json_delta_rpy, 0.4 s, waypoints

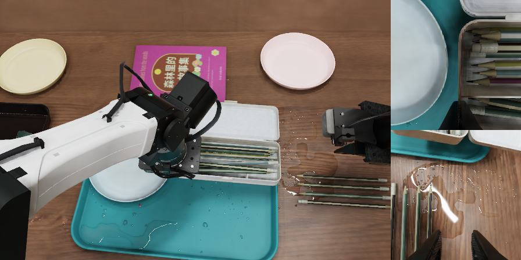R 342 -248 122, 24 43 -87, 97 -1 26, 26. L 312 61 91, 23 1 -97, -6 -100 -2, 2. Camera 1 -14 729, 52 5 -85, 4 -100 -4

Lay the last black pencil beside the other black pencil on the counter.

{"right": {"position": {"x": -2.5, "y": 70.0, "z": 20.0}, "rotation": {"roll": 2.7, "pitch": -1.0, "yaw": -1.8}, "grip": 0.23}, "left": {"position": {"x": 0.6, "y": -0.4, "z": 0.4}, "rotation": {"roll": -0.4, "pitch": 0.0, "yaw": 0.0}, "grip": 0.00}}
